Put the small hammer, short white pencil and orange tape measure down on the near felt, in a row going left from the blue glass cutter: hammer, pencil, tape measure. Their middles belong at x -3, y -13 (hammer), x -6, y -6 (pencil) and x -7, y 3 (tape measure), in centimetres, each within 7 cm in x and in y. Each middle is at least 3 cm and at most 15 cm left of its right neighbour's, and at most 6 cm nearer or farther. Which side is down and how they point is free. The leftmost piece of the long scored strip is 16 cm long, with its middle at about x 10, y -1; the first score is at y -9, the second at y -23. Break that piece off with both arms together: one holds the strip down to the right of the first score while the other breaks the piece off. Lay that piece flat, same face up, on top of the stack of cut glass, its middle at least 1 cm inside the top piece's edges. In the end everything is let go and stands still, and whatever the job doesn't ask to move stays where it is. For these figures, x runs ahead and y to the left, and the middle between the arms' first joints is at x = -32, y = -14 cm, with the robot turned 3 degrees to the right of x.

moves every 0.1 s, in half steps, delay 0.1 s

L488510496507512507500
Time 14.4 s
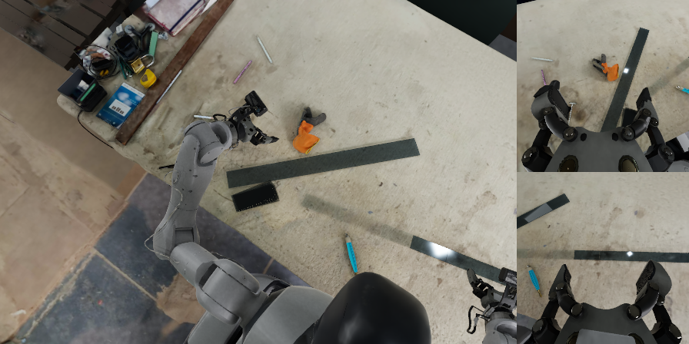C573 R667794260528561574593500464121e617804158 L506786375572554544554497416121e435790284

L477522493516524514500
L466528496518526517500
L466530496516526518500e461466492
L466528496516526518500e461462494
L465532494517528520500
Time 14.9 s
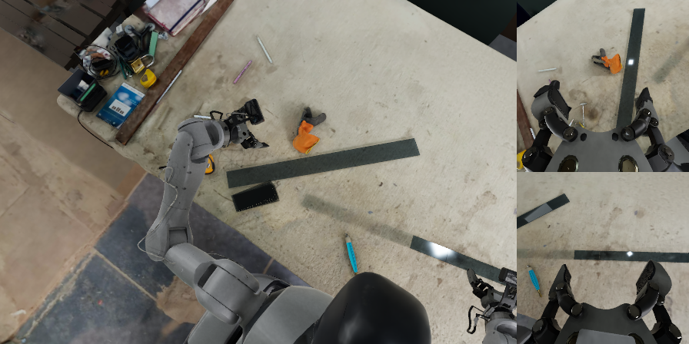C573 R667794260528561574593500464121e617804158 L499791373574558535530518406121e429783282

L468530494516528518500
L468526494516526518500
L462540489516530525500e423328499
L461548484516534528500e458356508
L460552483515536531500e481388515
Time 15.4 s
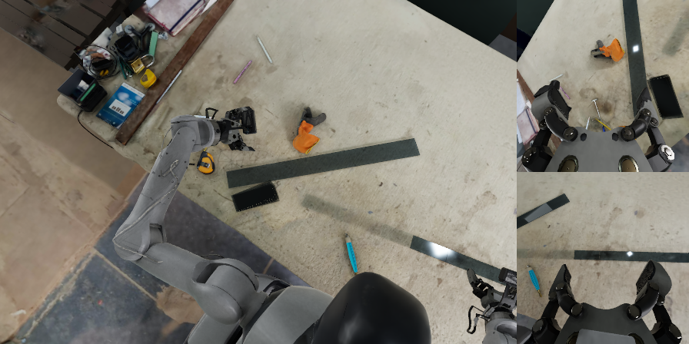C573 R667794260528561574593500464121e617804158 L492796373573562528505536407121e417762282

L460550483512534530500e495424515
L461544487510528527500
L463536490512526526500
L467532493513526525500
L470528493512528523500
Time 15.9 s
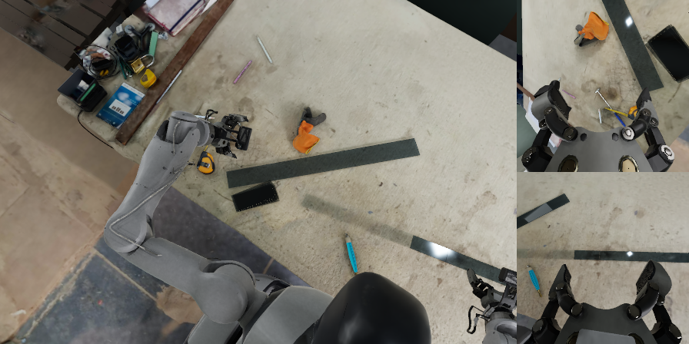C573 R667794260528561574593500464121e617804158 L483806369562576518470544415121e416748284

L470528493512528523500
L468526494514526522500
L469528492510528522500
L467530490506528525500
L467530493506528525500
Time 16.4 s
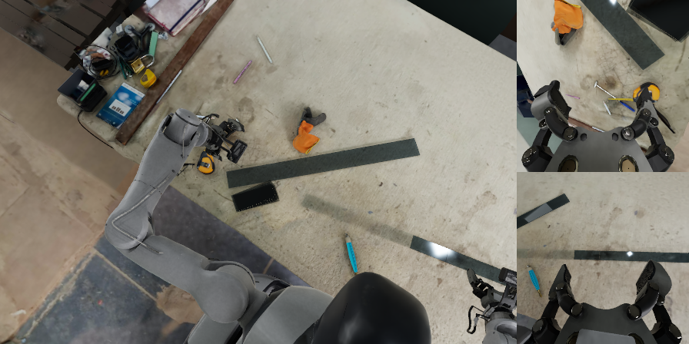C573 R667794260528561574593500464121e617804158 L474814367549587511441542431121e417746286

L467528493505530523500
L467530493505530523500
L465530494506530525500
L463532490506528525495
L463532490505528523495
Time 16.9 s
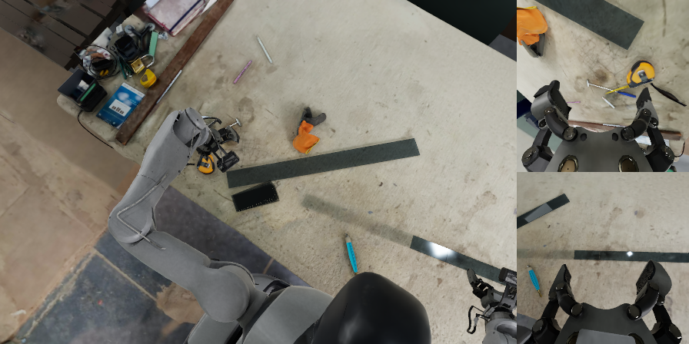C573 R667794260528561574593500464121e617804158 L465821365531595506417530453119e419744289

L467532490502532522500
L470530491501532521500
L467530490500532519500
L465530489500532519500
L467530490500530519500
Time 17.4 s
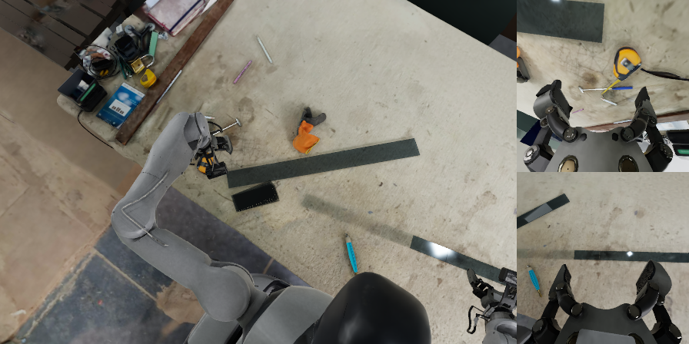C573 R667794260528561574593500464121e617804158 L457828363515599501403515480116e420743291

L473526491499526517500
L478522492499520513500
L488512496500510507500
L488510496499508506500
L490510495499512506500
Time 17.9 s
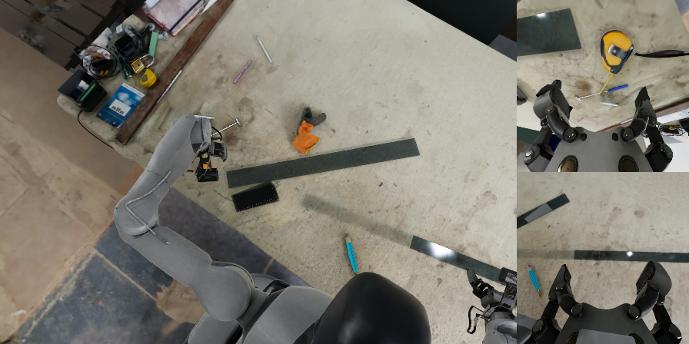C573 R667794260528561574593500464121e617804158 L452833362506600500400506496116e421743292

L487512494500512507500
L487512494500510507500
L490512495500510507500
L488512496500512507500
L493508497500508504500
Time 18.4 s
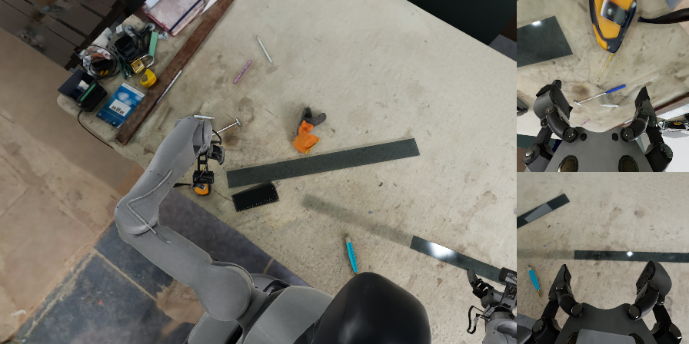C573 R667794260528561574593500464121e617804158 L449835362500600500400500506116e421743293

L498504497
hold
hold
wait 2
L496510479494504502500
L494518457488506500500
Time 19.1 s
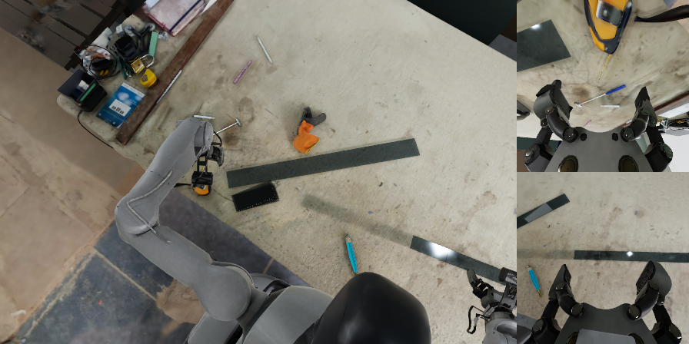C573 R667794260528561574593500464121e617804158 L449836360499600499400499508116e420743292

L494522442486508500500
L492522439485508503500
L493522438485508503500
L493522438485508503500
L495514463491506501500
